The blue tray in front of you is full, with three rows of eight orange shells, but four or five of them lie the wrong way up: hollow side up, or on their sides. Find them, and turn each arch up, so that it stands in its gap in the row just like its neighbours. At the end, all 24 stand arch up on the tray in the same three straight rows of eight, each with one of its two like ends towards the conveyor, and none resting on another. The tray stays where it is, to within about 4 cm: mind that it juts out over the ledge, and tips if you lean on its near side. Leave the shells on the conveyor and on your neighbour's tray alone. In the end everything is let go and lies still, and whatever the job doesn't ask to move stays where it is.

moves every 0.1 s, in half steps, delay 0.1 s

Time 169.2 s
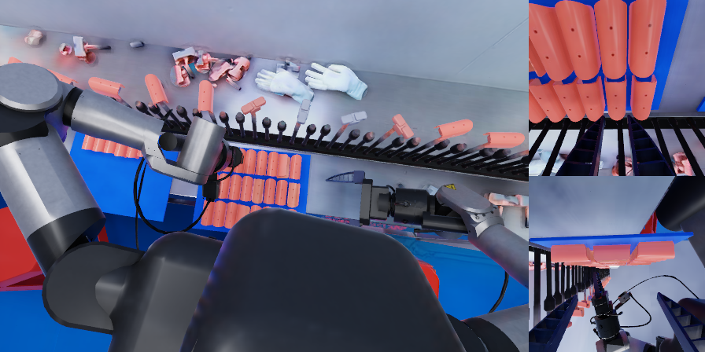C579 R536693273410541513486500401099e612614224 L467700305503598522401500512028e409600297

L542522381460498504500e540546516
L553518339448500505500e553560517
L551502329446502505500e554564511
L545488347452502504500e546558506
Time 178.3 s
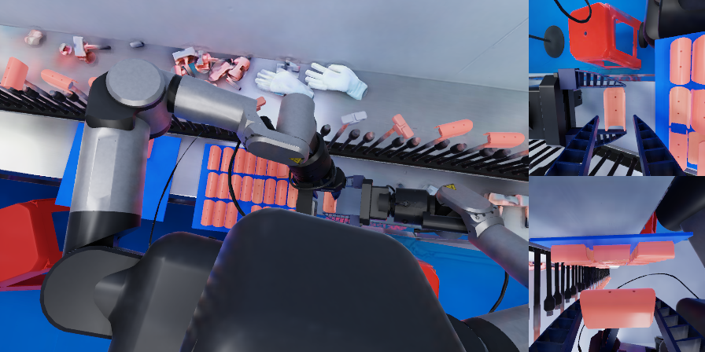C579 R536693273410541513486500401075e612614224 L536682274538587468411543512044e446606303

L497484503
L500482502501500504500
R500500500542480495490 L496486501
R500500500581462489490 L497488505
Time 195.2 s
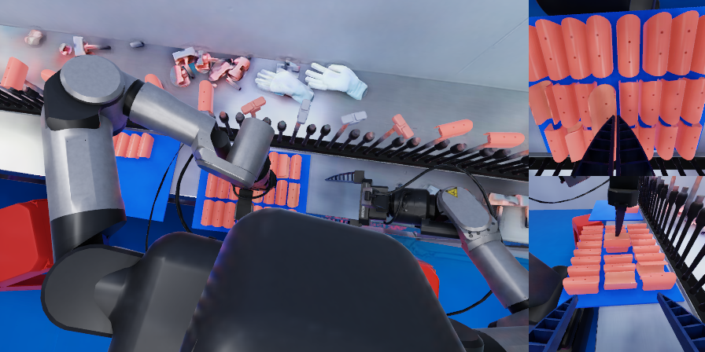C579 R536693273410541513514500599099e609625210 L489699282501600493401502513002e430606303

L743474452488504425500e541590489
L703462454488500435500e534580487
L591476476493500469500e514540491
L521494493499500494500
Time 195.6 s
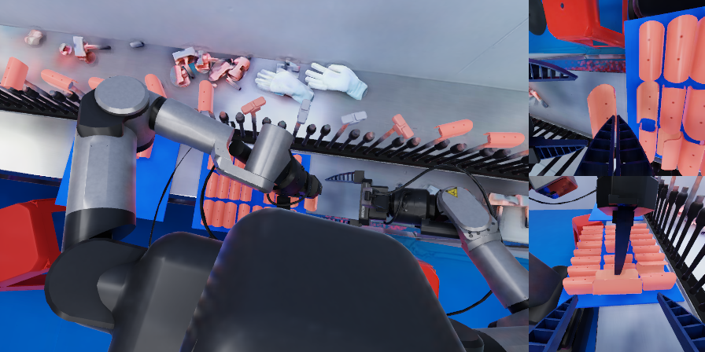C579 R536693273410541513514500599099e609625210 L526694276540591487410542513002e435617301

hold
hold
hold
hold
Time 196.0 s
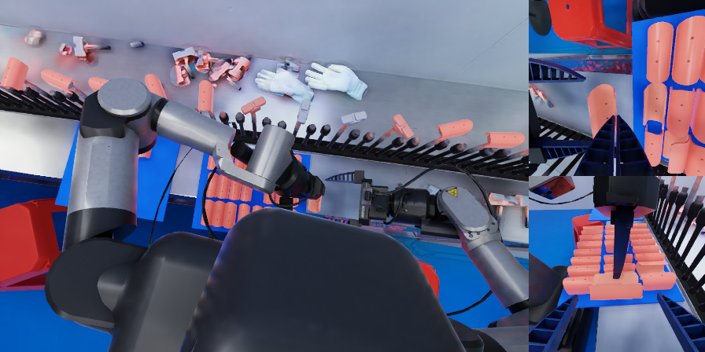C579 R536693273410541513514500599099e609625210 L527694275541590487411543513002e436618301

L512496499
L520492500
L526490498
L526490498498500500500
R500500500500500500492 L528488496
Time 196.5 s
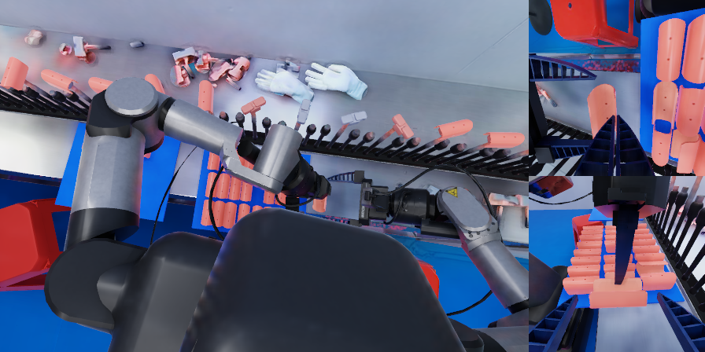C579 R536693273410541513514500599099e609625210 L531692275541590487411543513002e440618301

R500500500500500500492 L528488496
R500500500500500500489 L522490495
R500500500500500500493 L514494497
R500500500500500500478 L506498499
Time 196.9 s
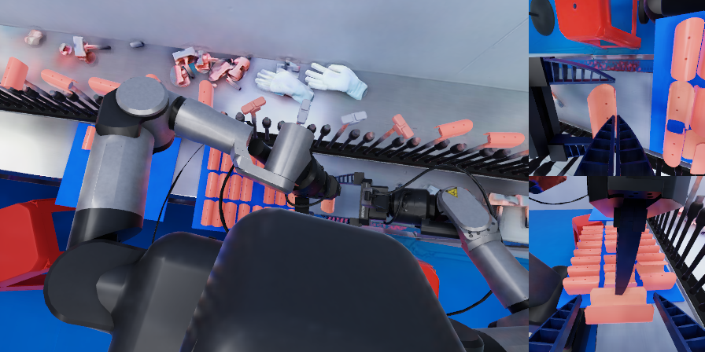C579 R536693273410541513514500599088e609625210 L536690275541590487411543513002e444617301

R500500500500500500481
R500500500500500500489
R500500500498498500493
R500500500498498500493
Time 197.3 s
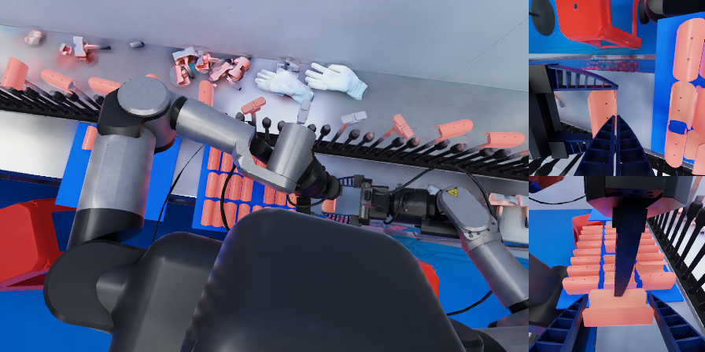C579 R536693274410541513514500599075e609625210 L536690274541590486411543513002e445617301

R498500500500500500493
L500500500498500500511
L500498500498500500511
L496488501500500498508
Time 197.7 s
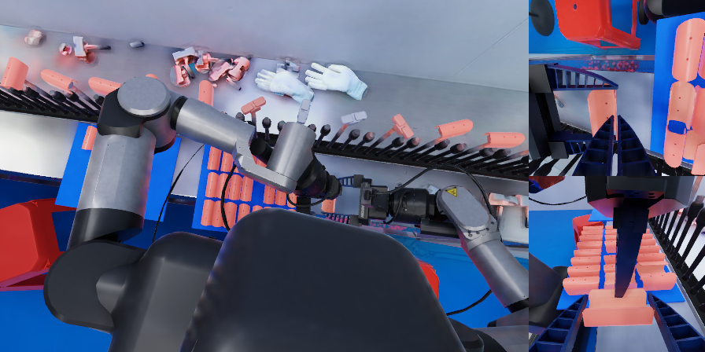C579 R536693273409541513514500599075e609625210 L536690274541590486410542512008e445617301

L490478500
L492472502500500500533
L496472501500500502532
L498478500502500502520
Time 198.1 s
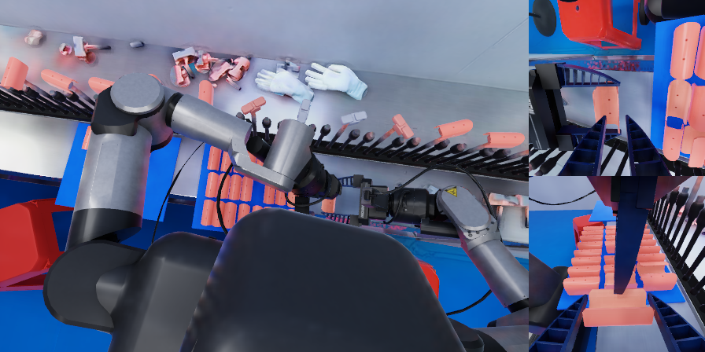C579 R536692273409540513514500599075e609625210 L535686274541590486411543513032e443615302

L496480501
L496478501
L498478500500498502500
L498480500
